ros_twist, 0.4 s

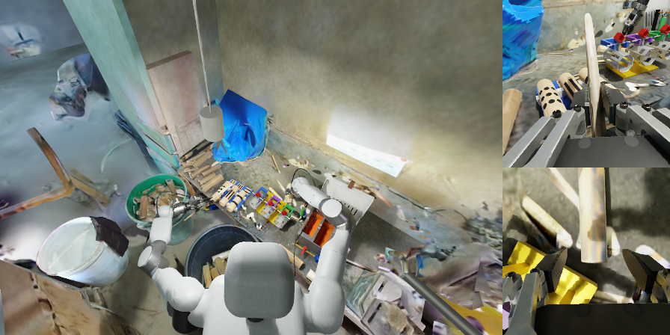R 739 -246 112, 37 0 -93, -16 -99 -6, 70. L 647 294 160, 50 -83 -24, -85 -52 0, 15. Camera -110 18 1335, 67 2 -74, 4 -100 1

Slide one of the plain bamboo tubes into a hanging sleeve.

right_twist: {linear: {x: 0.006, y: -0.001, z: -0.014}, angular: {x: 0.02, y: 0.00, z: -0.01}}
right_gripper: {position: 0.070}
left_twist: {linear: {x: 0.000, y: 0.002, z: -0.002}, angular: {x: 0.00, y: 0.01, z: 0.01}}
left_gripper: {position: 0.000}
